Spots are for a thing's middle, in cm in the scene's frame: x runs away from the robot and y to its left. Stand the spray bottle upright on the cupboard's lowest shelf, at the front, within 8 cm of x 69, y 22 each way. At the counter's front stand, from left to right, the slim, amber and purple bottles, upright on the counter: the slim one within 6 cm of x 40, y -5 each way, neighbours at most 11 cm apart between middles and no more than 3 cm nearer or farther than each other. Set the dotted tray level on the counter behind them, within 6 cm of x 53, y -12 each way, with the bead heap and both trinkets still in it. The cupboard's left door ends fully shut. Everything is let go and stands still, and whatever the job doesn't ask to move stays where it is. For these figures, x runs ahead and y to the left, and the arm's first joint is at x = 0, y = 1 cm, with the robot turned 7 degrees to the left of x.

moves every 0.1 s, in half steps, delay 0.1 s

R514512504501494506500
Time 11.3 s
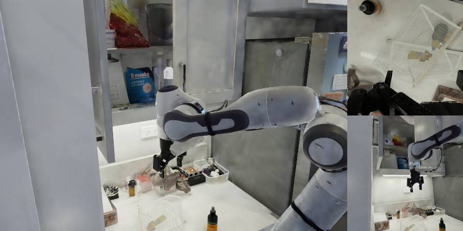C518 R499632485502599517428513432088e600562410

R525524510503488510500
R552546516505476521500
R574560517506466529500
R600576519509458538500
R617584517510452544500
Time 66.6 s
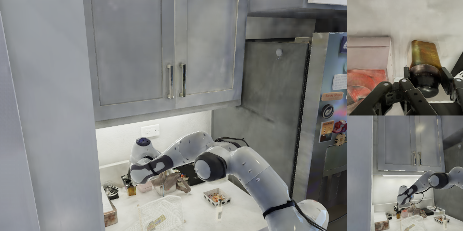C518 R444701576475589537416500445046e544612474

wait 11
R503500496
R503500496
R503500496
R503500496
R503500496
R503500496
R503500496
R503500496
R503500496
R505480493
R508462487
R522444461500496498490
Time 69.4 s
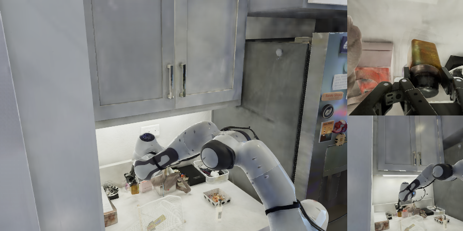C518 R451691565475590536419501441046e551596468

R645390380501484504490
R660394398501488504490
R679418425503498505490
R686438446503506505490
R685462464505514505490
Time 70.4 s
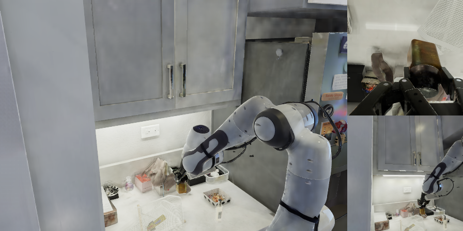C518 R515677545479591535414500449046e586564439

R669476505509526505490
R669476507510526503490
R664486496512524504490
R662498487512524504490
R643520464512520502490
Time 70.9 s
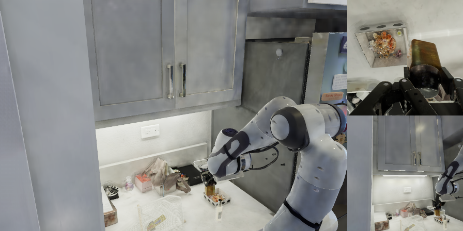C518 R550680543486592538406499466046e596562429

R625536450512518502490
R594544449512512500490
R573546456512510500490
R543542480512506500490
R520538501512504500490
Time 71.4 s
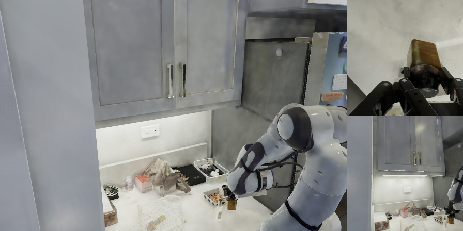C518 R573693531490591539403499478046e600561425

R501530520510500499490
R491524533510500501490
R486516538510500501490
R486508540510500501490
R486504540508500503490
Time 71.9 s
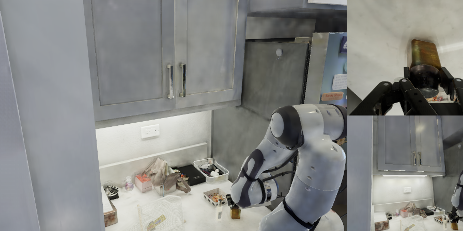C518 R575701527491591541402500479046e597562430

R486500540508498503490
R489500537506498503490
R487500536506498503490
R485500534
R483500534
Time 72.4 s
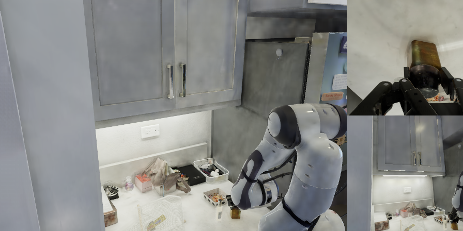C518 R576701528491590542402500479046e596562432

R483500532
R483500532
R483500530
R488500525
R494500515
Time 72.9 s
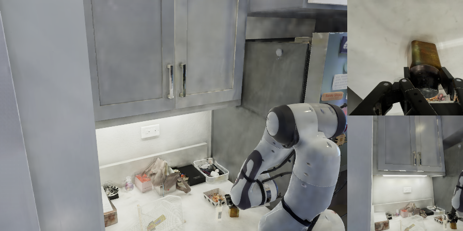C518 R575701531490590543402500478046e596562435

R495500507
hold
hold
hold
hold
R498498500500500500519
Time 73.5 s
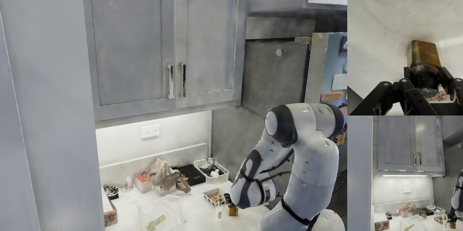C518 R574701532490589544402500478046e596563436

R498498500500500500519
R498498500500500500519
R500494500500500500512
R503468496
R505446491
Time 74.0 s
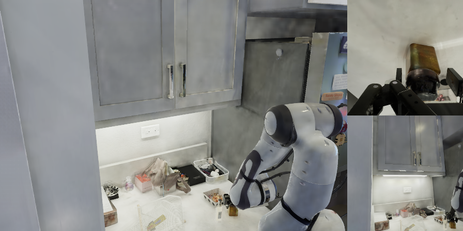C518 R573702532490590543402499478065e596563436

R506402487
R502366484
R467340489502496500500
R432330492504490503500
R383376497503484505500
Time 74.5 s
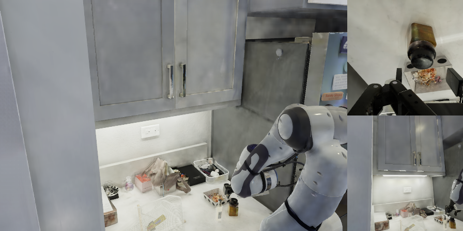C518 R573687534491589544403501477065e600561422

R346426504501478504500
R320472512499474504493
R311500523497474504493
R309512535497474504493
R308514545499474504500
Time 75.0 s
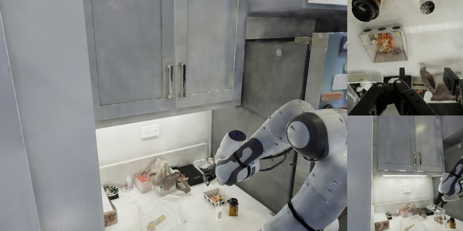C518 R545673535482587546407501462057e600561418

R305512548501474504495
R303510550501474504500
R302508552501474504500
R302506554503472505500
R305508560503474505495
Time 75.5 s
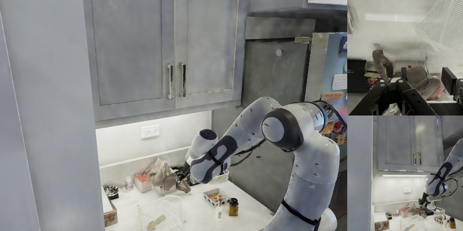C518 R510674541473586543415500447053e587564436

R306512567504474503495
R312518580504478503500
R317524590502480500500
R325532606502486498500
R331538617503488496500
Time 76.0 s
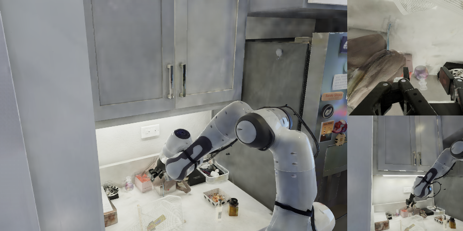C518 R476677553465584540423498436047e572574455

R340542628503492496500
R349546638503496496500
R366542630
R377536620505498497500
R400526592504498499500
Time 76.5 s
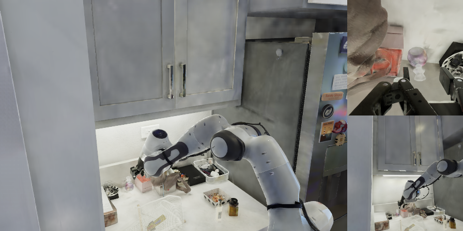C518 R452685573464585540424498435047e556595472

R417514569504496499500
R442502540504496499500
R459492520505496497500
R473486506503494496500
R480484497503494496500
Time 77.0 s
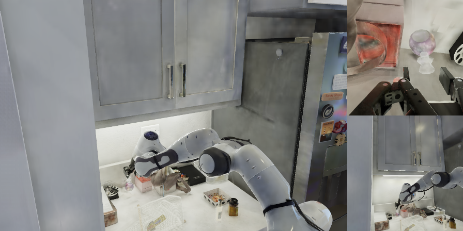C518 R442690584464584541423498436047e549612479

R485484494501494496500
R487486492501494496500
R489488492
R491494493
R497498495
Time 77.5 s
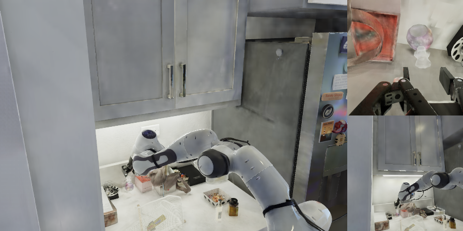C518 R440688584464584541425500434047e548613478

hold
R504502501
R504502503
hold
hold
